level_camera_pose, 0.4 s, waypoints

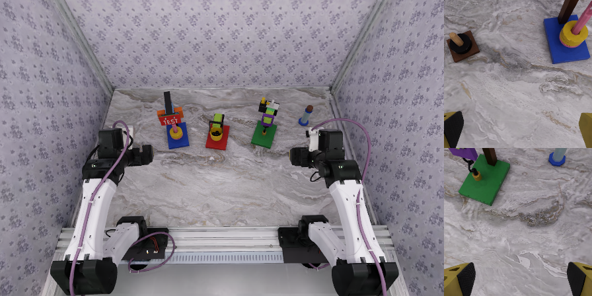R 293 758 419, -3 77 64, 100 0 4, 72. L -318 754 427, -4 76 65, 100 1 6, 92. Camera 957, -1 86 50, 100 1 0
R573689355497577564600500504072 L420688357496576565600501506092

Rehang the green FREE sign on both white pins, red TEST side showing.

R573689355497577564600500504073 L421689354498577564600501503092
